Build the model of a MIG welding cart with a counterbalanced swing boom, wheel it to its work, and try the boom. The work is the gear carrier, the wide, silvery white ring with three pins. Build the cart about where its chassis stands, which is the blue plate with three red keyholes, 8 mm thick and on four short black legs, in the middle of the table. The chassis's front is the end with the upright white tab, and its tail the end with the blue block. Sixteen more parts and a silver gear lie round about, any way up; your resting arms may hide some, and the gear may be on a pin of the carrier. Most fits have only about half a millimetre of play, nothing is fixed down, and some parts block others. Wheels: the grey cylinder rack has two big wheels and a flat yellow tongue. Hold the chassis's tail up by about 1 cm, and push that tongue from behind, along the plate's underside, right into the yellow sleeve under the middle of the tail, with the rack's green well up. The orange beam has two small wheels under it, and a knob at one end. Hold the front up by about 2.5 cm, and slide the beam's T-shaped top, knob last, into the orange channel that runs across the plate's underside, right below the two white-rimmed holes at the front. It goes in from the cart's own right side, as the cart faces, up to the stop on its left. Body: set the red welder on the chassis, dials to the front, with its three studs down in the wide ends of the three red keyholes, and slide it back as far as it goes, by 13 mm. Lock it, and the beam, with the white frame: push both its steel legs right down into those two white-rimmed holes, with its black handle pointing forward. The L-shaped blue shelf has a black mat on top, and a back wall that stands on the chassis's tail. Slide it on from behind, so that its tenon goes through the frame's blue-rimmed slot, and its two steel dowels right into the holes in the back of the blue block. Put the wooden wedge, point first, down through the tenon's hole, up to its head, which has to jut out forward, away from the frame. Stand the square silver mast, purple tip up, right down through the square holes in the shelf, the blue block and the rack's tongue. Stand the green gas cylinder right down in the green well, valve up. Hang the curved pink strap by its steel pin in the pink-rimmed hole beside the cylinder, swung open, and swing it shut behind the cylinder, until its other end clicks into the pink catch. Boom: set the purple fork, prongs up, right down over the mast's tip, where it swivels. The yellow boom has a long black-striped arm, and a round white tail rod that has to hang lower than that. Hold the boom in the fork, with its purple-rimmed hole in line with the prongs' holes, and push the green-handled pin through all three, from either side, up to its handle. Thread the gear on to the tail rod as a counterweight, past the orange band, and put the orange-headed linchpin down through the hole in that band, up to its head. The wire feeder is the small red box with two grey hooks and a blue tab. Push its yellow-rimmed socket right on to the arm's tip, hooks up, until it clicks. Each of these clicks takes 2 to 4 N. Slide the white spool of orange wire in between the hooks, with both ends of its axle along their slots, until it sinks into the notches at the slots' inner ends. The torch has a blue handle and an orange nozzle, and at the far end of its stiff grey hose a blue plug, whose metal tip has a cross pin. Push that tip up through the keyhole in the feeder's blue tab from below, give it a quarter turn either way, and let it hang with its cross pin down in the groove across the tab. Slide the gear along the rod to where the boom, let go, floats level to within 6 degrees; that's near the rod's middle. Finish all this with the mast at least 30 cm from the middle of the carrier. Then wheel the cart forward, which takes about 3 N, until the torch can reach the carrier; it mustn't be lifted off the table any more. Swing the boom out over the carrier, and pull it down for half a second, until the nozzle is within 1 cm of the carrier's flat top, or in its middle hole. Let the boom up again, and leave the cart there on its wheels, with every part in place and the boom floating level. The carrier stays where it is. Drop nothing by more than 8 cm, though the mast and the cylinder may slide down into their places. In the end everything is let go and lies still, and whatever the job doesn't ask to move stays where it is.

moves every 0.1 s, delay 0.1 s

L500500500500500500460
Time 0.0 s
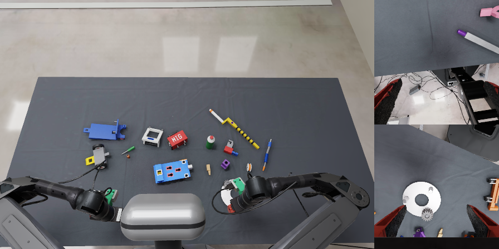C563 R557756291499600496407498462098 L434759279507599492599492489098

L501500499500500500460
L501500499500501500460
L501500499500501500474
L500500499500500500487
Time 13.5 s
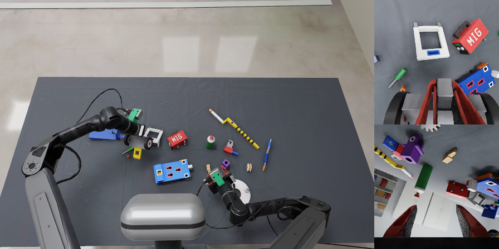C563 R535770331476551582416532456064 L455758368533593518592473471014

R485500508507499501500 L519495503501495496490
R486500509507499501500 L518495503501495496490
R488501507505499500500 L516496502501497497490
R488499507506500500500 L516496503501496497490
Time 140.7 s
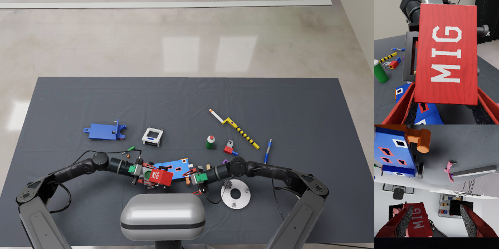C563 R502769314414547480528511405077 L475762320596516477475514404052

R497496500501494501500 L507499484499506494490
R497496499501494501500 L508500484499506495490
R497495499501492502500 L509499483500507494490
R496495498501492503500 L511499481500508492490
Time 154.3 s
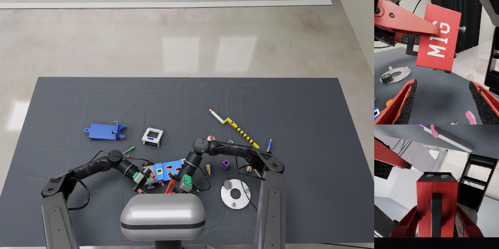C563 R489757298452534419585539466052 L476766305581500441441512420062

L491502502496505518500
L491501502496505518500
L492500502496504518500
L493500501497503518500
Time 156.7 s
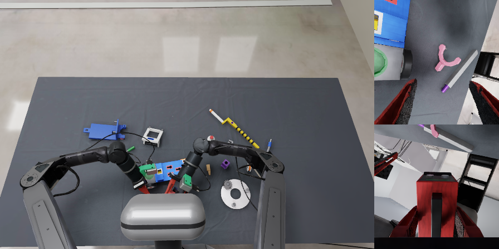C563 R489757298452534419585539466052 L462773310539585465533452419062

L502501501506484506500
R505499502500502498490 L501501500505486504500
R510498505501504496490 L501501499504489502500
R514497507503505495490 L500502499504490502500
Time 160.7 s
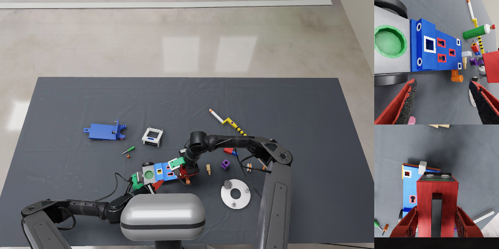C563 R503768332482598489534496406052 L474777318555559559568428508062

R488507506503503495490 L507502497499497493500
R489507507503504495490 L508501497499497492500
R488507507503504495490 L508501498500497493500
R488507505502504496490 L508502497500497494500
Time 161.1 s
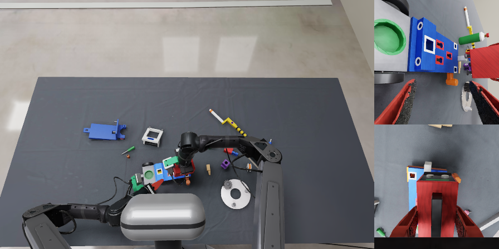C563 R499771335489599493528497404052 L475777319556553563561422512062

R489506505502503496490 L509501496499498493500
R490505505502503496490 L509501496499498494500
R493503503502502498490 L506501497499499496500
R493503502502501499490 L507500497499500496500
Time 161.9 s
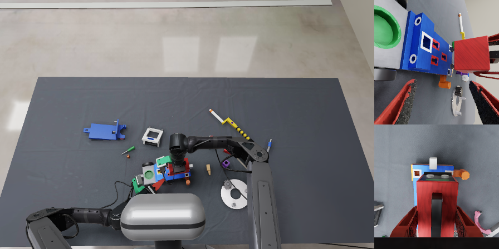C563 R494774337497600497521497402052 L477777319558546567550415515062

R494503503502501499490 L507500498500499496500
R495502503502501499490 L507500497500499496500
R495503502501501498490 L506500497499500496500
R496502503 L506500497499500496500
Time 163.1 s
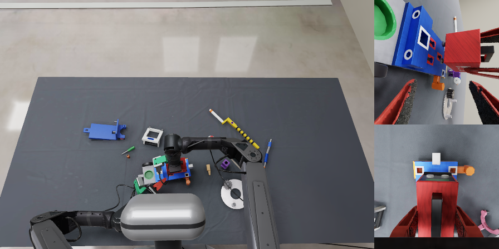C563 R491776338500600499518499402052 L480778319559540570540410517062

L507499498500500496500
L508500498500500496500
L507500497499500496500
L507499497499500496500
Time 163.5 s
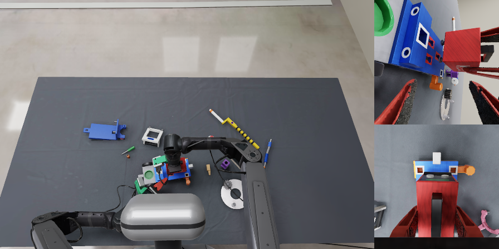C563 R491776338500600499518499402052 L481778319560538571537409518062

L506499497
L505500497
L504499498
L504499498
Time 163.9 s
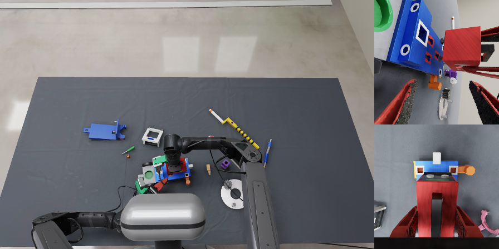C563 R491776338500600499518499402052 L481778319560537571535408518062

L504499498
L503499498
L502500499
hold
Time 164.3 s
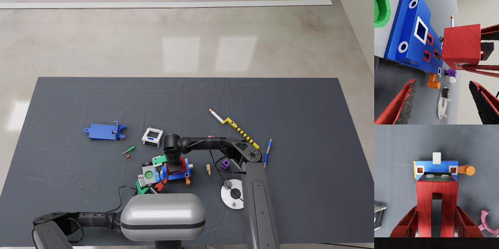C563 R491776338500600499518499402052 L482778319561537571535408518062

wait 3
R500502500
R499503500501500499490
R499504499
R499504499
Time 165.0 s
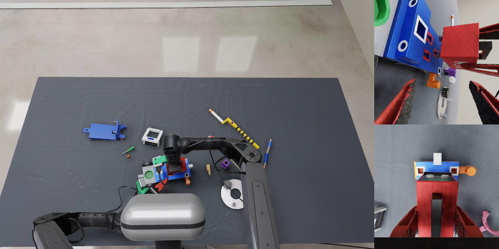C563 R491776338501600500518500402052 L482778319561537571534408518062

R500503499500499499490
R500503500
R499502500
R499502499
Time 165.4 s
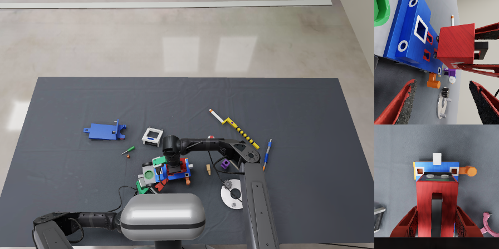C563 R491778338502600500518500402052 L482778319561536571534408518062

R500503499
R500503500
R500503500
R500503500
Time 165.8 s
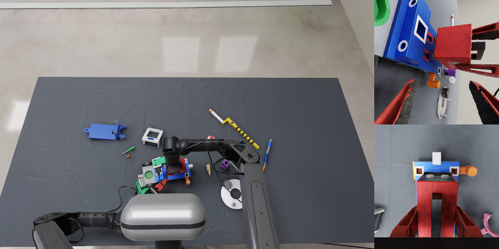C563 R491778338502600500518500402052 L482778319561536571534408518062

R499503499
R499503499
R499503500
hold
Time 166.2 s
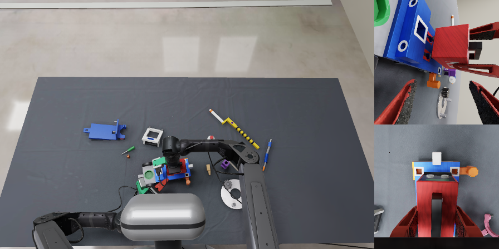C563 R491780338502600500518500402052 L482778319561536571534408518062

hold
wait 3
R500501499501499500490
R500502499
R500502499
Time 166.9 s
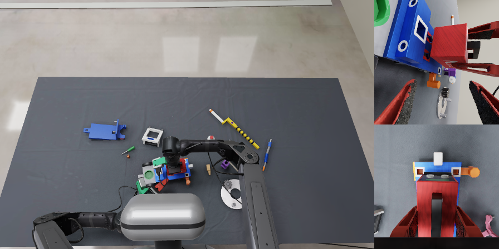C563 R491780338502600501518500402052 L482778319561536571534408518062

R500502499
R500502499
R500502499
R500503499
R500502500
R500503500
R500503500
R500503500
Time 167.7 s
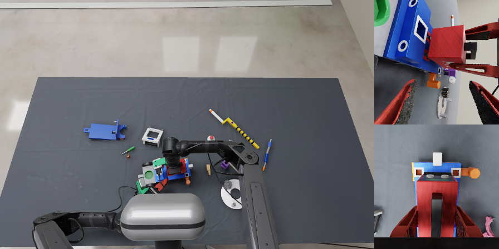C563 R491781338502600501519500402052 L482778319561536571534408518062

R500503499
R500503499
R500503500
R500503500
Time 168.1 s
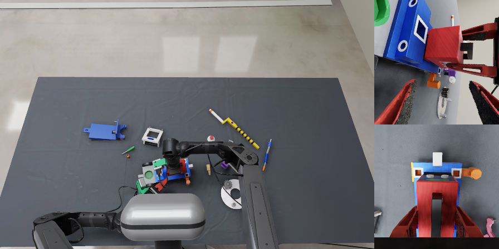C563 R491783338502600501519501402052 L482778319561536571534408518062

R500503500
R499503499
R499503499
R500503500
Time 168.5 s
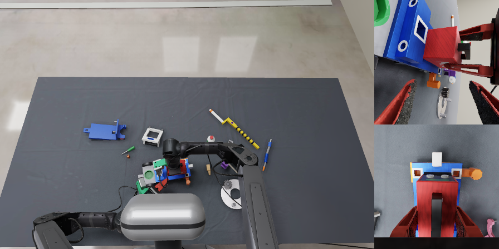C563 R491784338502600501519500402052 L482778319561536571534408518062

R500503501
R500503501
R500502501
R500502501
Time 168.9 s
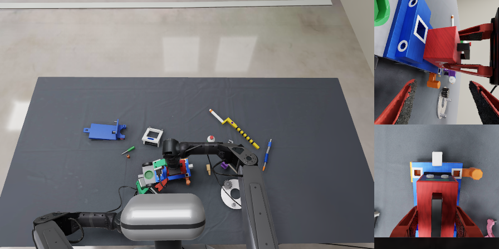C563 R491784338502600501519501402052 L482778319561536571534408518062

R500502501
R500502501
hold
R500500500
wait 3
R499499500
R498498500
R496498499
R495499499
R494499498
R494498498
R494499498
R493499498
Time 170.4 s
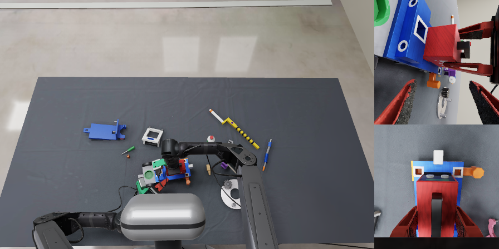C563 R491784338503600502519501402052 L482778319561536571534408518062

R492499497
R491499497
R491499497
R490499497
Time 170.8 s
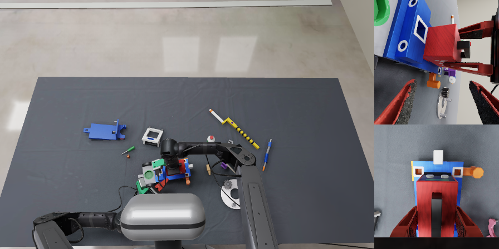C563 R490784338504600502519501402052 L482778319561536571534408518062

R489499497
R489499497
R489499497
R490499497
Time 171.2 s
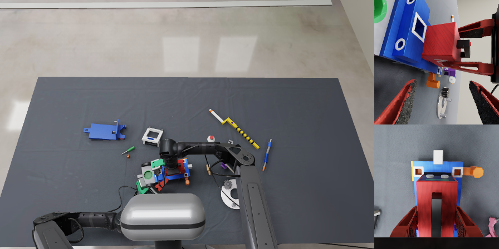C563 R490784338504600501519501402052 L482778319561536571534408518062

R489499497
R490499497
R491499497
R491499497
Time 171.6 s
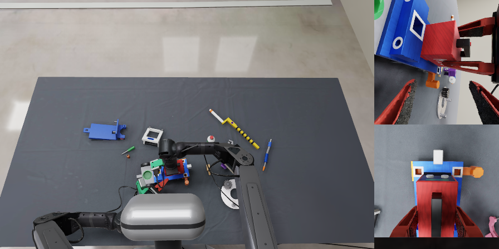C563 R489784338504600501519501402052 L482778319561536571534408518062

R491499497
R492499497
R497499499
R502499500
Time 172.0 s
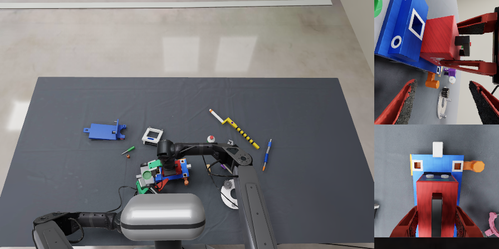C563 R486784337502600502520501402052 L482778319561536571534408518062

R502500499
R502500499
R502500500
R502500500
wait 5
R501500500500500500524
R501500500500500500524
R501500500500500500520
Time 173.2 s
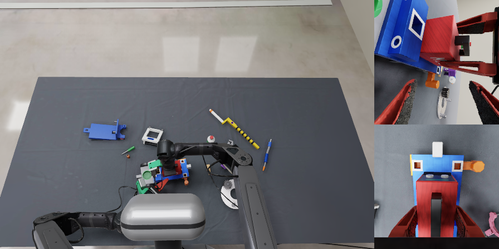C563 R486784337502600501519501402062 L482778319561536571534408518062

hold
hold
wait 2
R500492500 L499494497502501504506
R500483500 L498488494505503508506
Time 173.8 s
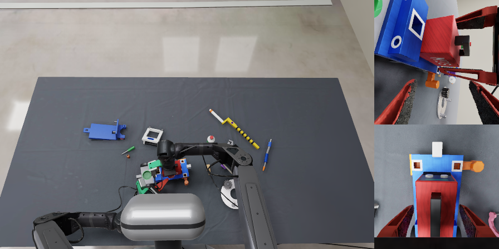C563 R486784337502600501519501402074 L482778319560537571536408518063

R507476500500500502500 L498482493507505511514
R514474499500501505500 L496481494509506514511
R520483501501503505500 L497484498507504511516
R520492502501503504500 L498490499504502506511
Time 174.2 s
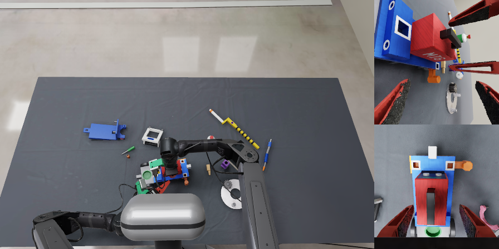C563 R488775336498600501519501402074 L482773316559540570551414507080

R517497500500502505500 L498494501503502505506
R516497499500502505500 L499494500503502505500
R518497499500503504500 L498493501504502505500
R517496499500502504500 L499493500504502504500
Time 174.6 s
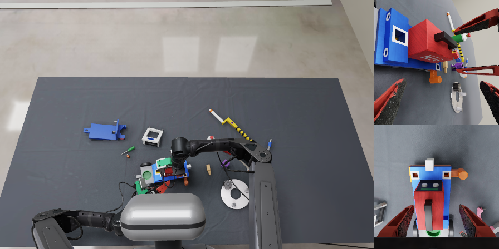C563 R495774335491600501516502401074 L481771315558542570558418502088

R515496500500502504500 L499494500503502504500
R515497500500502504500 L499495500502502504509
R516497499500502505500 L499494500503502504509
R517497499500502505500 L499494500503502505505
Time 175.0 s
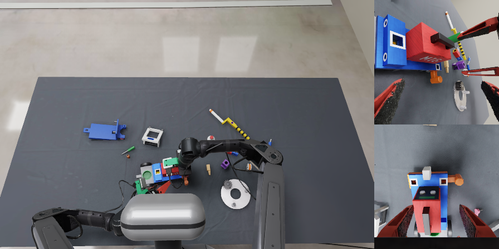C563 R500772334485599501514503401074 L480770315557543570562422497093

R518497500500503504500 L499495500503502505500
R517497499500503504500 L500494501503502504500
R516497499500502505500 L500495500503502504500
R516497499500502505500 L500494500503502504500
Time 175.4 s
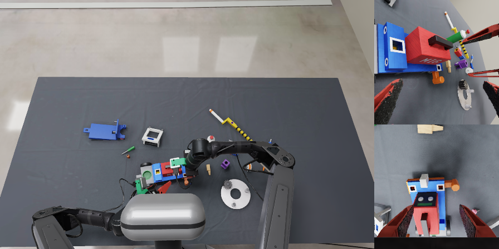C563 R506772333479598501510504401074 L480768315556544570567426493096

R514498500500502503500 L500495500502502503500
R513498500501502503500 L500495501502502503500
R513497499501502504500 L499495501503502504500
R516497499500502505500 L499495501503502505500
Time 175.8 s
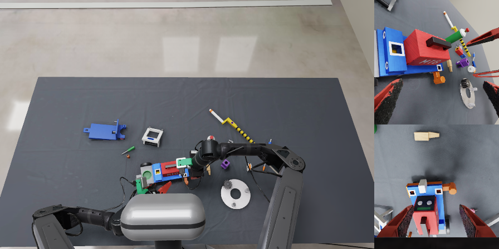C563 R510771332473596502508504400074 L479767315556545570571430489096

R518498500500502505500 L500495500503502504500
R518498499500502504500 L500494501503502504500
R517498498500502504500 L500495500503502504500
R516497498500502505500 L500495501503503504500
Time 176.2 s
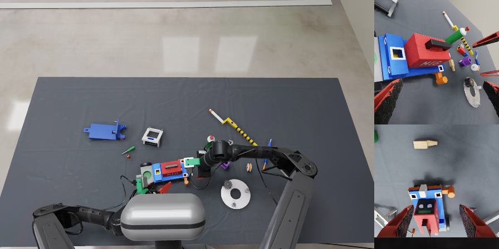C563 R516770332468595503505505400074 L479767315555546570574435485096

R513498499500502504500 L500496500502502503500
R514499499500502503500 L499496501502502504500
R513498498500502504500 L499496501503502504500
R516498497500502504500 L500494501503502504500
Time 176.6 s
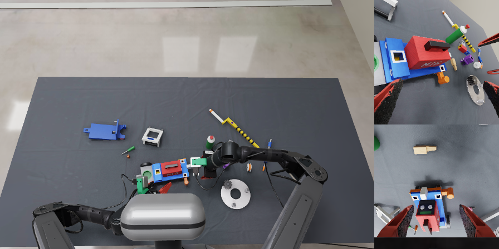C563 R520768332463593504503505400074 L479766315554548569577439481096

R517499497500502504500 L499495500503502505500
R517499497500502505500 L500495501503503504500
R517499497500502505500 L500495501503503504500
R518499498499503504500 L499495501503502505500
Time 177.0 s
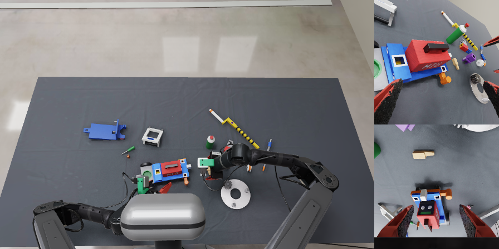C563 R527767331456590505500506400074 L478765316553548569580445476096

R513499498499502503500 L499496501502501503500
R512499498500502503500 L501496500502502503500
R513498497500502504500 L500496501503503504500
R516499497500502505500 L500495501503503504500
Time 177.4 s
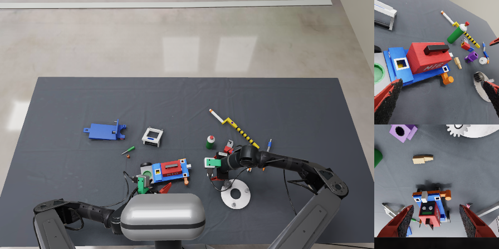C563 R531767330452587506497505400074 L478764316552549569583451473096

R517499498500502505500 L499496501503503505500
R517499497500503504500 L499496501503502505500
R517498498500503504500 L500495501503502504500
R516498497500502505500 L500495501503503504500
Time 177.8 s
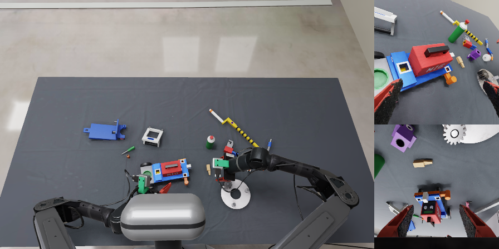C563 R537766329446584507494505400074 L477763316551550569585457469096

R512499499499502503500 L500496501502502503500
R512500499499502503500 L499496502503502505500
R513499499500502504500 L499496502504504507500
R518499500500503504500 L499494502504505507500
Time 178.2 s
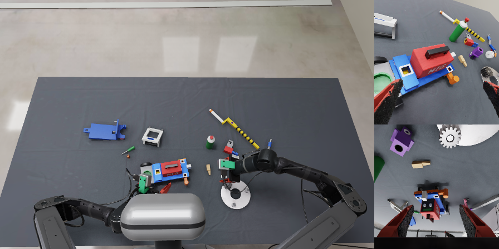C563 R540765328442581507494504400074 L477763317550551569586463465096

R520499500500503504500 L498494502504505508500
R513500501500503502500 L499495502503503505500
R507501501 L499494503505504508500
R502501502 L497494504507507513500
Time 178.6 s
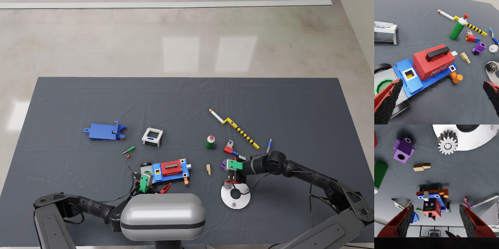C563 R546764327438578509491504401074 L476762317549554569587474458096

L498492505508510515500
L497491507509510516500
L497491508509509516500
L498492507508510515500
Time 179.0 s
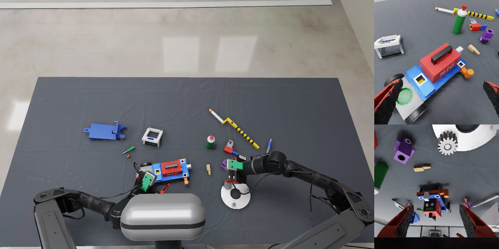C563 R547764327438578509490504401074 L475760319545557568584498446096

L498493507507510515500
L496493509507510515500
L497493509508510515500
L497494510508510516500
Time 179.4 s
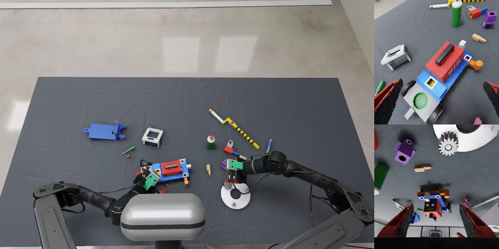C563 R547764327438578509490504401074 L474758321543561567572521434096

L497496510507510516500
L497495511507511515500
L496496512507511515500
L495497512507510515500
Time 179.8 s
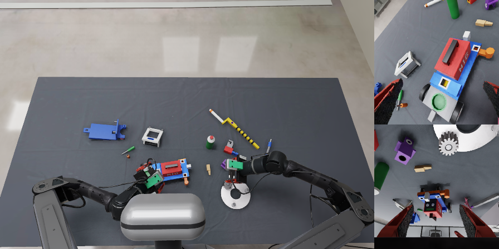C563 R547764327438578509490504401074 L473758324539564566554542427096

L496497512506510515500
L497498512506511515500
L497497513506511515500
L497498512505511515500
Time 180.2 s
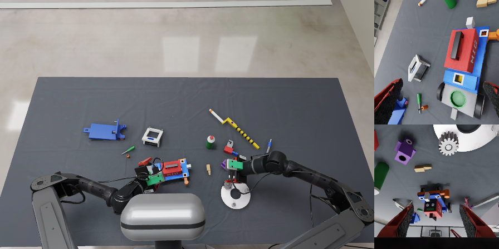C563 R547764327438578509490504401074 L471758328535567565531557424096

L497498513505512515500
L498499513506512514500
L497500514505512514500
L497501513504512515500
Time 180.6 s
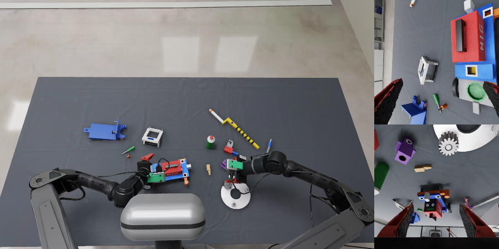C563 R547764327438578509490504401074 L469758332531570564504566425096

L497500515505512515500
L498501515505513514500
L498502514504513514500
L497503515503512514500
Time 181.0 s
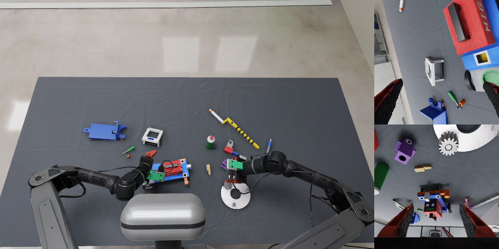C563 R547764327438578509490504401074 L468759337528573562479568430096

L498503515503512513500
L498503515504512513500
L499501510502508508500
L499502510502508507500
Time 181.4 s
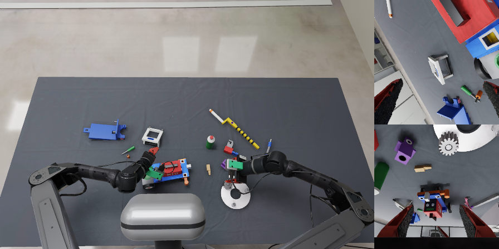C563 R547764327438578509490504401074 L467762343524576560453564439096

L499502512503511510500
L498503511502507508500
L499503511501508508500
L499504512502511510500
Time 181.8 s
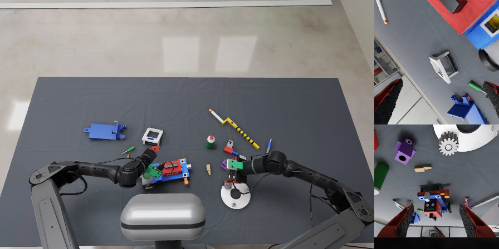C563 R547764327438578509490504401074 L466763346522577559438558447096

L498503512502508508500
L499504511501508508500
L500504512502510509500
L500503512502509508500
